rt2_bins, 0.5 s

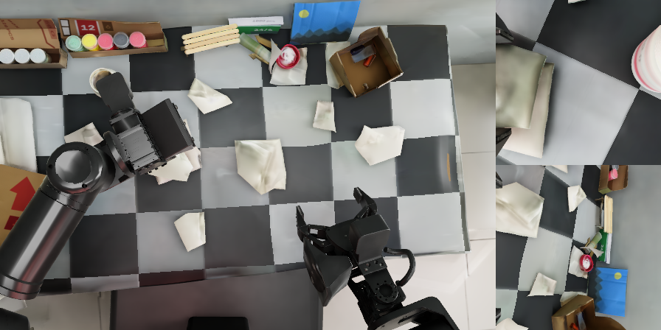R 243 -214 143, 78 17 -61, 19 -98 -3, 105. L 358 97 27, 0 0 -100, 37 -93 -1, 84. Camera 301 -29 872, 1 -7 -100, -10 -99 7

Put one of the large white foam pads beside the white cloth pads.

0 128 128 128 128 128 128 0 136 116 122 128 127 119 74
